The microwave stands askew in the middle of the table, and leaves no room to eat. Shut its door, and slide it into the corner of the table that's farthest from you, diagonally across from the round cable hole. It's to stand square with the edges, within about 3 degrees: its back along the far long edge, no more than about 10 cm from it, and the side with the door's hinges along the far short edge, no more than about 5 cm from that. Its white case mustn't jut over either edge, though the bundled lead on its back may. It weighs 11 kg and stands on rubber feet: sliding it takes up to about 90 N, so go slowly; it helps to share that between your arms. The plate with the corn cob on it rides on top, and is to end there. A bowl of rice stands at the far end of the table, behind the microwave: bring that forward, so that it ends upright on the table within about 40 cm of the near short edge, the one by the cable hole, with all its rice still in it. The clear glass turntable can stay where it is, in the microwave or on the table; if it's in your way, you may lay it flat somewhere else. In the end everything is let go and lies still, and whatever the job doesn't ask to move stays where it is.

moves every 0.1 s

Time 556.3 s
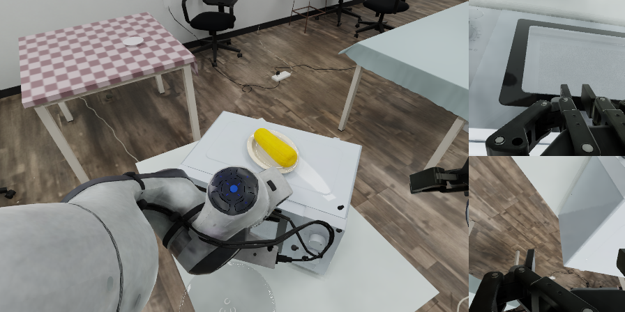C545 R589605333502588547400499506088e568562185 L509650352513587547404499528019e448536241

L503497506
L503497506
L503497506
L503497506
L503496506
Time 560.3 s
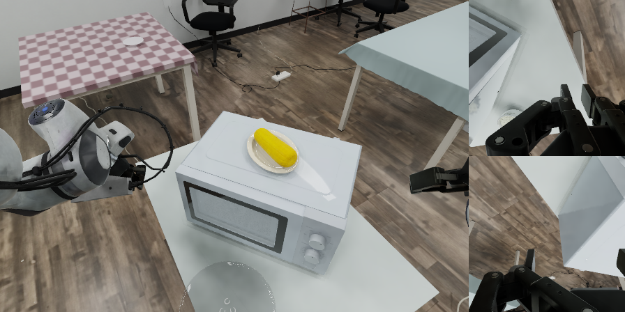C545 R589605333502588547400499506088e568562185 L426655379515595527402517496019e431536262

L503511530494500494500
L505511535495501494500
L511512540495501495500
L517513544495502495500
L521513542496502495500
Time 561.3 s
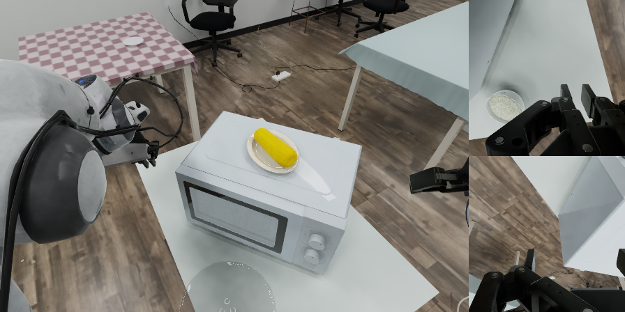C545 R589605333502588547400499506088e568562185 L429662409517596520402520491019e441547292

L528507542497500494500
L528507544497499494500
L527507545497499494500
L527506543497499494500
L528506545497499494500
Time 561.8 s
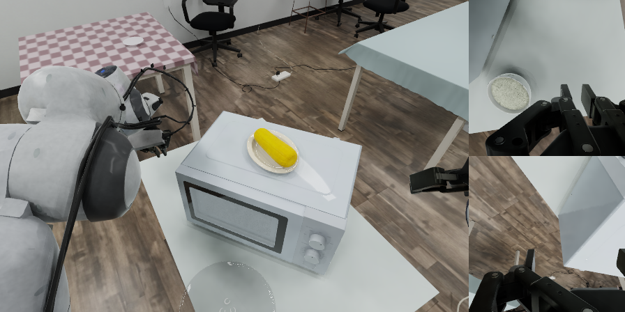C545 R589605333502588547400499506088e568562185 L435666425518597518403520488019e444558305

L528506545497499494500
L528504543497500494500
L525502532498500494500
L523500528498500494500
L523498523498501494500
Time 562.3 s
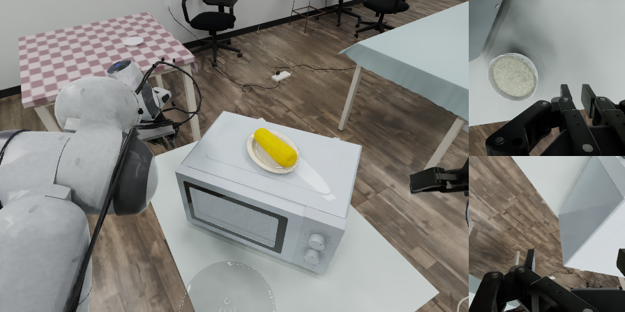C545 R589605333502588547400499506088e568562185 L438670438519597516403521485019e444569315

L523496521499501494500
L523495519499501494500
L523495515499501495500
L523495512499501495500
L523495511499501495500
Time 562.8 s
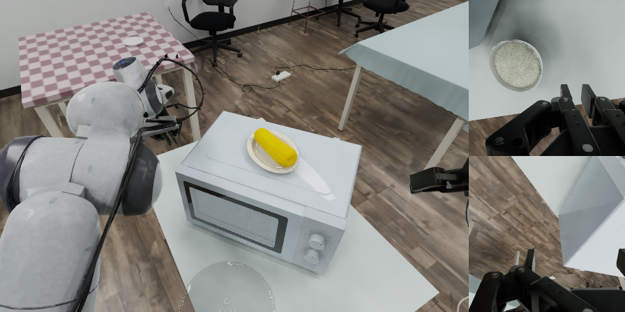C545 R589605333502588547400499506088e568562185 L440672444519597516404521484019e444576320

L522494510499501495500
L522494509498502495500
L521493508498502495500
L520493505499502495500
L519493503499502495500
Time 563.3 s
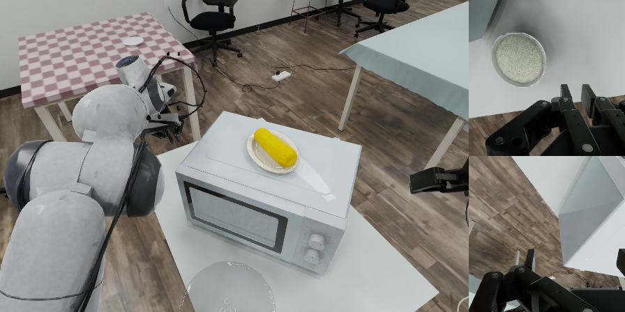C545 R589605333502588547400499506088e568562185 L441672448519597515404522484019e443580322

L519492500499502495500
L520492499499502495500
L520491498499502495500
L521491498499502495500
L518492498499502496500
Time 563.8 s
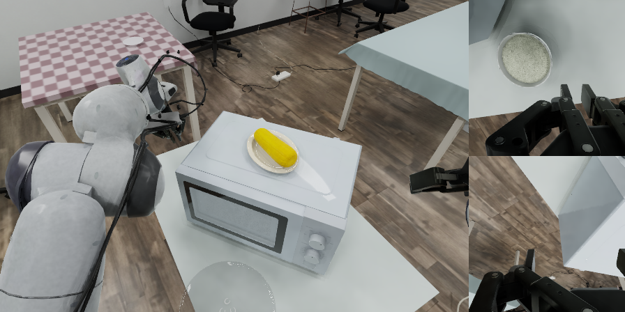C545 R589605333502588547400499506088e568562185 L443671448522596514404525484019e443581322

L512494498
L506497498
L502499498
hold
L498500498
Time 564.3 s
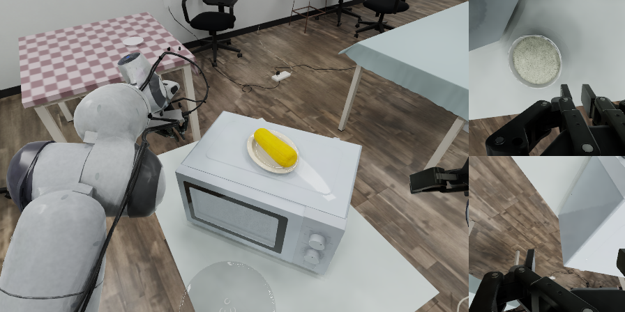C545 R589605333502588547400499506088e568562185 L446670448524596514405526484019e443581322

L498500498
L498500498
L498500498
L499500498
hold
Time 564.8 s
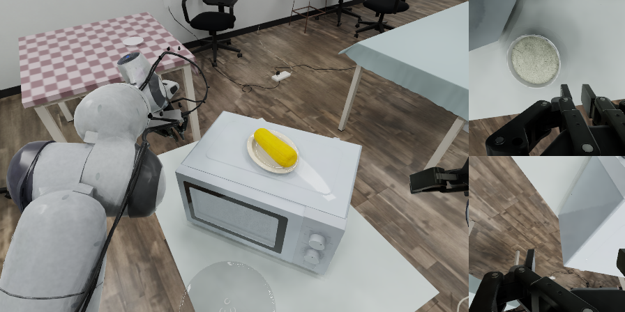C545 R589605333502588547400499506088e568562185 L446670448524596514405526485019e443581322

hold
hold
hold
hold
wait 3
L505513501
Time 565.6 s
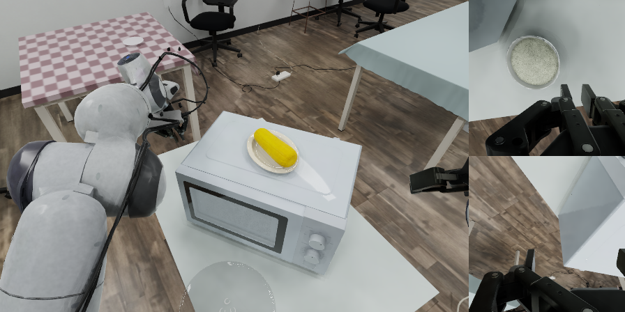C545 R589605333502588547400499506088e568562185 L446671447524596513405526485019e444581322

L511527502
L513534504
L515541508
L515543511
L513540512
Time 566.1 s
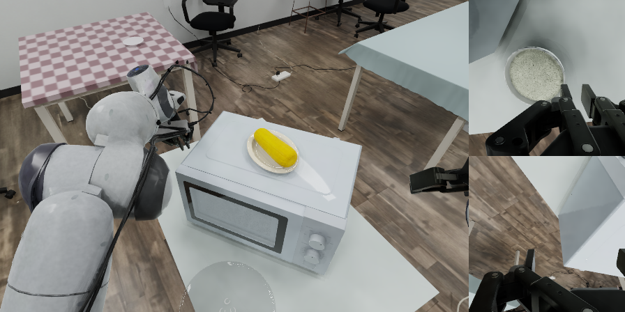C545 R589605333502588547400499506088e568562185 L450681446524596512404525485019e446583323

L510532512
L508526513
L506521515
L505518515
L505516516
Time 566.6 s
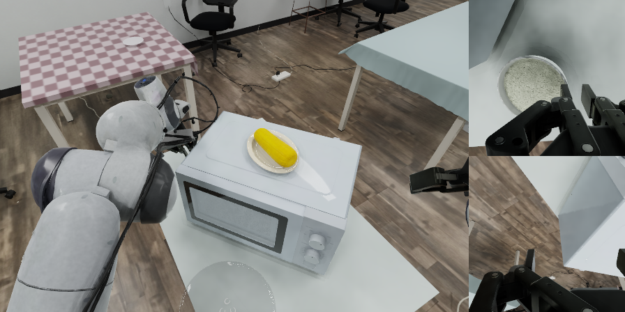C545 R589605333502588547400499506088e568562185 L452689446523597511404525485019e447588325

L505516516503499499500
L505515516503499499500
L505516515
L504516515
L504513514
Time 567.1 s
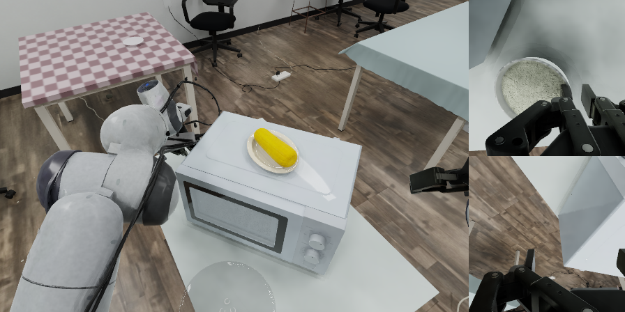C545 R589605333502588547400499506088e568562185 L453692446523596512404525485019e447590326

L503510514
L502508514
L502506513
L502506513
L501506513
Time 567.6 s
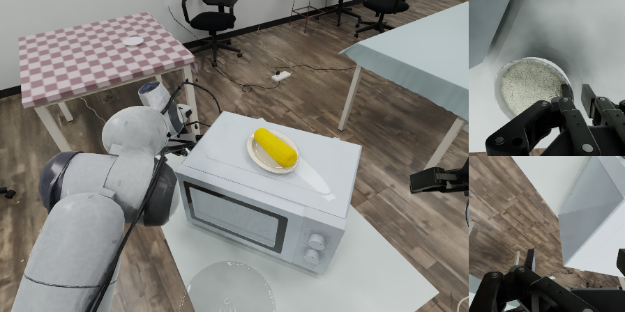C545 R589605333502588547400499506088e568562185 L454694447523596512404525486019e447591326

L501505512
L500503511
L500501508
L501500505
L501499502
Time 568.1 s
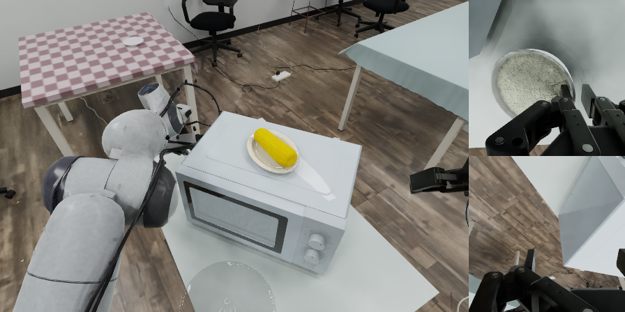C545 R589605333502588547400499506088e568562185 L454695450525596514405527485019e446595327

L502499500
L501499498
L501499498
L500499498
L500499498
L500499498
L500499498
L500499498
L500499498
L500499498499500501481
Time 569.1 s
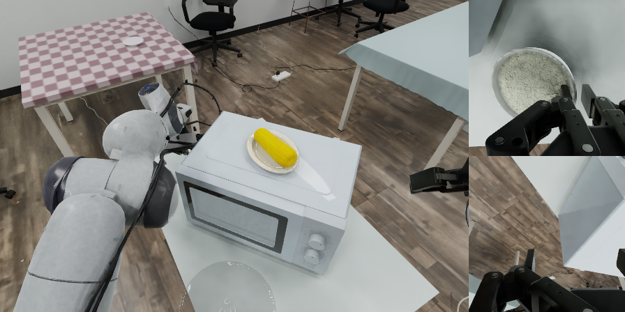C545 R589605333502588547400499506088e568562185 L454695450525596515405527485019e446595327

L500499498499500501481
L500499498499500501482
L499499498
L498499498
L498499498
L498499498
L498499498
L498499498
L498499498
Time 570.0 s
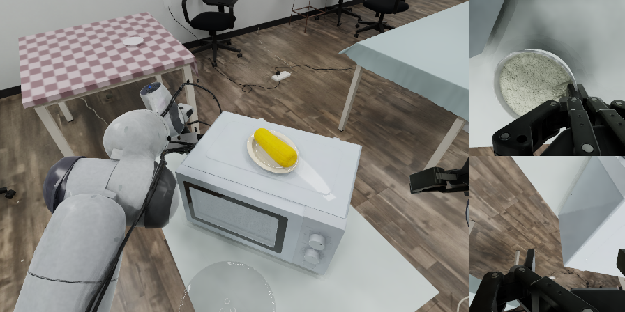C545 R589605333502588547400499506088e568562185 L454695450524596514405526485005e446595327

L498499498
L498500498
L498493498
L499487498
L499473497
L499460495
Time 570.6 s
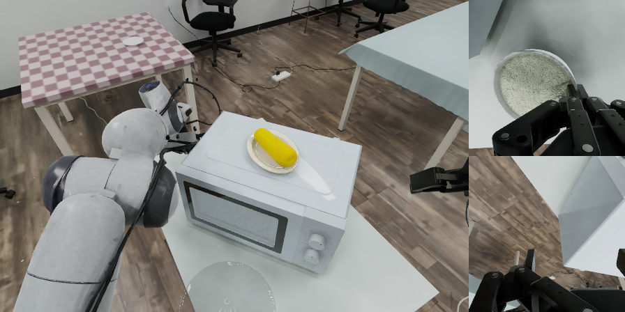C545 R589605333502588547400499506088e568562185 L453693449523596513404525485005e446594327

L501463496
L502472496
L504484496
L504493497
L504497499
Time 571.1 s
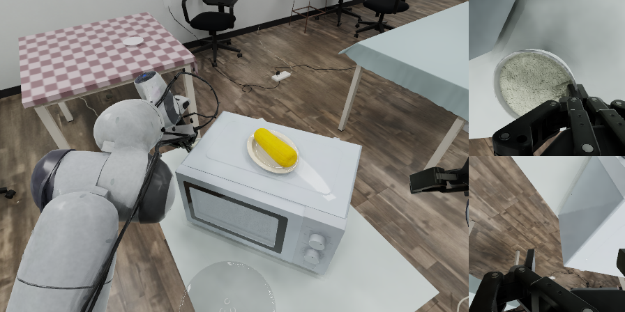C545 R589605333502588547400499506088e568562185 L452686448523596512404525484005e445588325

L504496500
L504495502
L503494503
L501495503
L500497502
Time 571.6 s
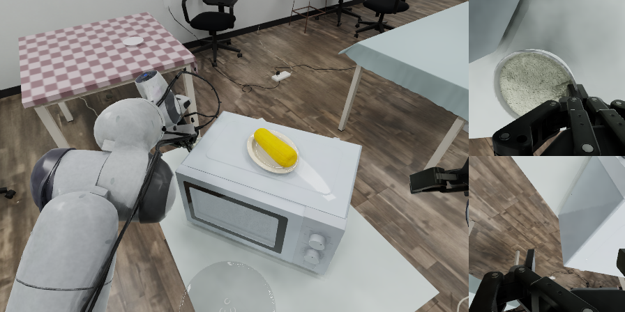C545 R589605333502588547400499506088e568562185 L453685448523596513404525485005e446587325

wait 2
L501502501
L501501501
L502501501
L502500502
L502500501
L502500501
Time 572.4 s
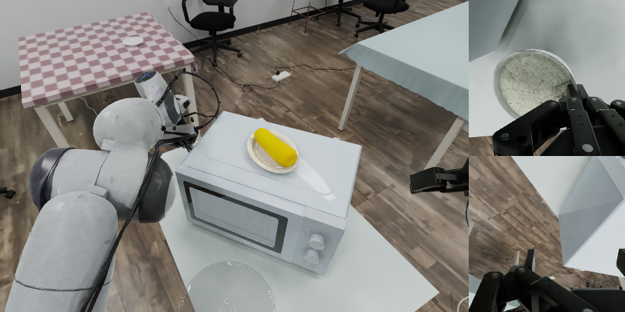C545 R589605333502588547400499506088e568562185 L453685448523596514405525484005e446587325

L502500501
L501501501
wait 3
L494500487501502500496
L488500474501503500496
L483499460500504500496
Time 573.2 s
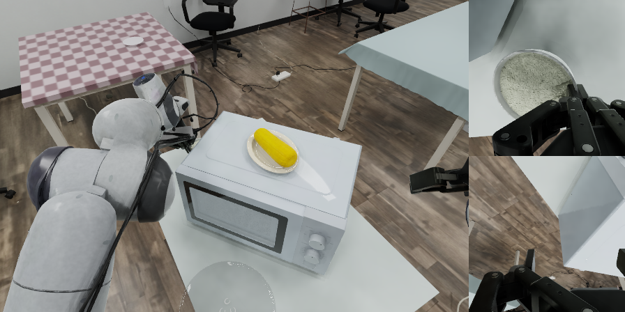C545 R589605333502588547400499506088e568562185 L451686447523596515404525485005e446585324

L486496460499504499496
L486492455499504499496
L487490452499504499496
L485491448500505499496
L489492456500504499496
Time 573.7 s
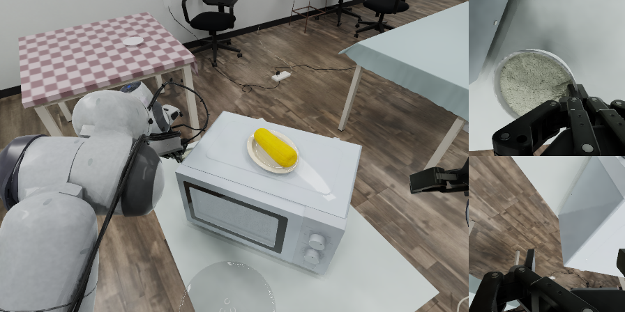C545 R589605333502588547400499506088e568562185 L444686433523596513404525489005e445573318

L488493454500504499496
L487492454500504499496
L484493450500505498496
L487493459500504498496
L486492458500504498496
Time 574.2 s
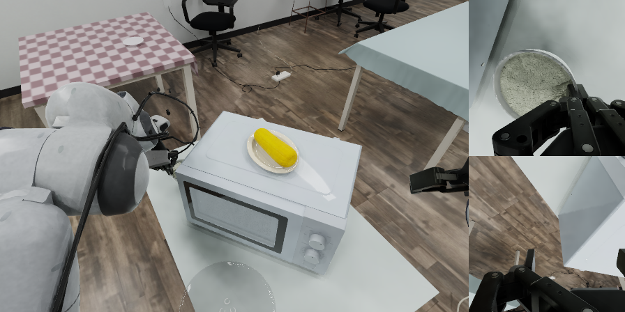C545 R589605333502588547400499506088e568562185 L438686419524596512403525493005e443563311

L486491457500505498496
L484491454501505499496
L488491462501504499496
L487490460501504498496
L487490458501504498496
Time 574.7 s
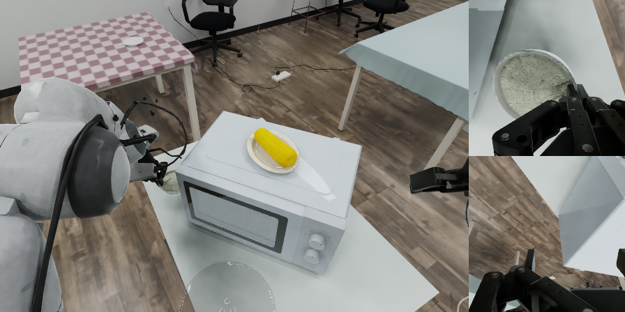C545 R589605333502588547400499506088e568562185 L432685406524597510403525497005e440556304

L484490454501505498496
L487491463501504499496
L488490461501504499496
L488489459501504499496
L486490455501505499496
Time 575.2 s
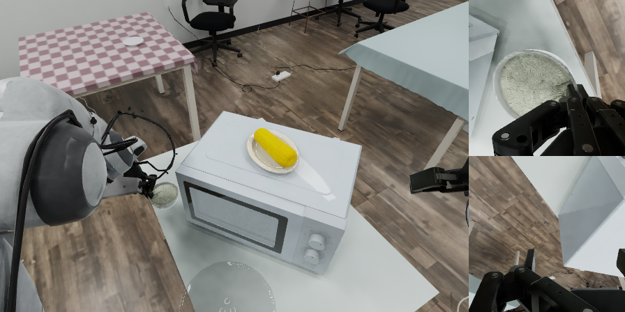C545 R589605333502588547400499506088e568562185 L426685392525596509403525501005e437550297

L488490463501504499496
L492489460501505499496
L496489457501506499496
L499489451501506499496
L500490460501505500496
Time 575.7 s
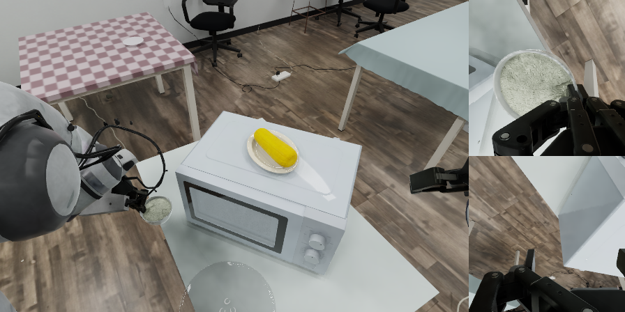C545 R589605333502588547400499506088e568562185 L423685378526596507404526505005e435545289

L510489462502507500496
L519489464502509500496
L528489463501510500496
L525490471501509500496
L530490474501509501496
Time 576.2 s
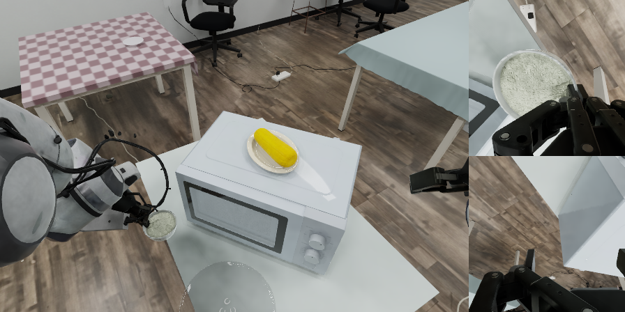C545 R589605333502588547400499506088e568562185 L430684365528596505405527513005e435541280

L534490478502509501496
L539491478502510501496
L533491482501508501496
L534491482501508501496
L536491482501507501496
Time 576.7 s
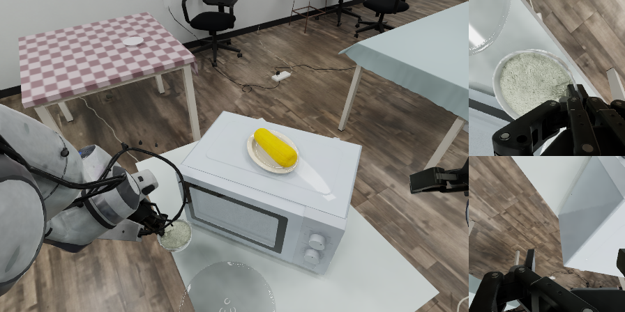C545 R589605333502588547400499506088e568562185 L443684358528596503406527522005e437539275

L540491481501507501496
L534491484501505501496
L535491483501505501496
L537491482501505501496
L541492480501506500496
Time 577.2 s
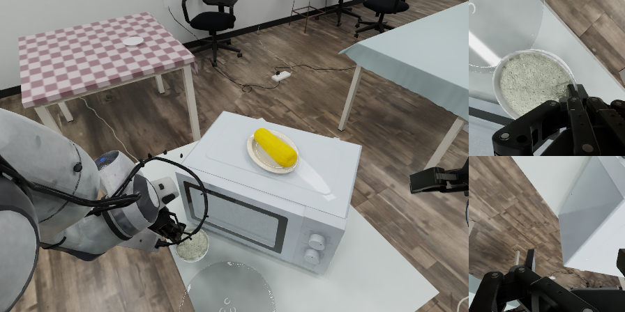C545 R589605333502588547400499506088e568562185 L456684351528596500408526530005e439538271

L534492484501505500496
L535492483501505500496
L537492482502505500496
L542492480502505499496
L536492484501504499496
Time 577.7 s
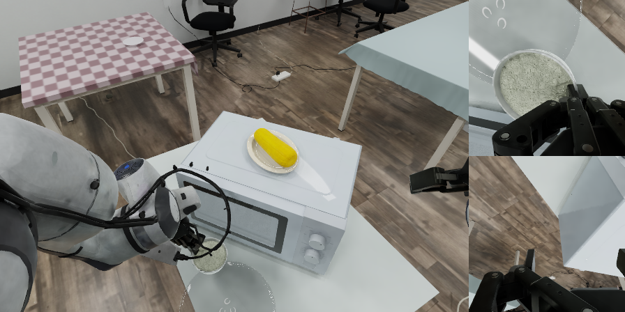C545 R589605333502588547400499506088e568562185 L470685344527596498411526538005e441537268

L537492482501505499496
L538492482501505500496
L542493480501506500496
L535492484501504499496
L537493483501504499496
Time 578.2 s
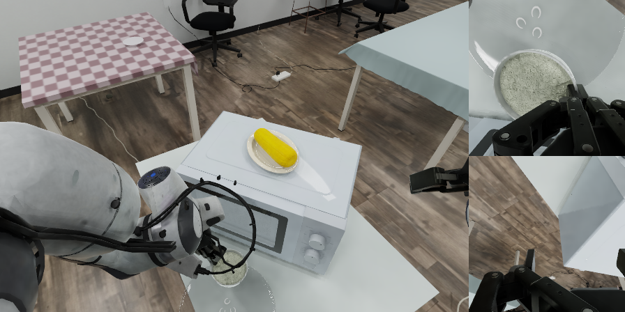C545 R589605333502588547400499506088e568562185 L483685337527596496415526545005e444537266

L537493482502505499496
L542493480502506499496
L535493483501505500496
L537493482501505500496
L538494482501505500496
